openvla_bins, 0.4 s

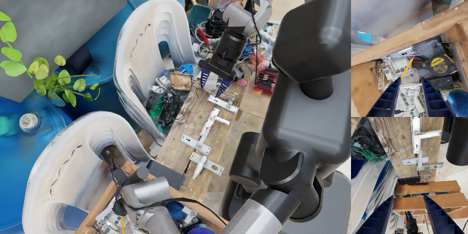R 129 -98 1166, -30 74 60, 82 52 -23, 57. L -173 302 1079, -33 33 89, 76 -47 45, 38. Camera 1295, 0 -38 -92

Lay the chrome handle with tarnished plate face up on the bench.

120 132 118 122 124 132 143 133 121 111 128 128 128 0
